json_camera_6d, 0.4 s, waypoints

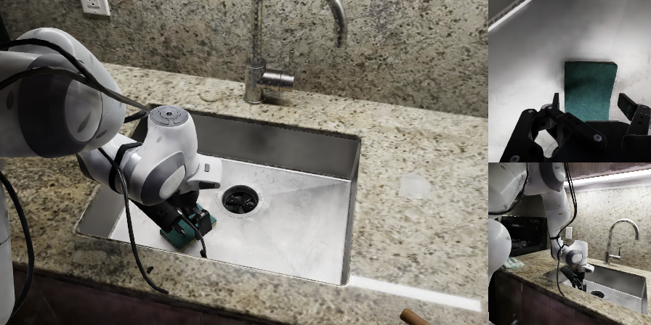R -131 145 1152, 0 68 74, -71 -52 48, 89. Camera 807, 0 -68 -74
{"arm": {"position": [-0.131, 0.145, 1.152], "rotation": [-0.702, 0.523, -0.483, -0.712, -0.516, 0.476], "gripper": 0.089}}

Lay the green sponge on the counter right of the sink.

{"arm": {"position": [-0.131, 0.146, 1.159], "rotation": [-0.695, 0.526, -0.489, -0.719, -0.510, 0.472], "gripper": 0.045}}
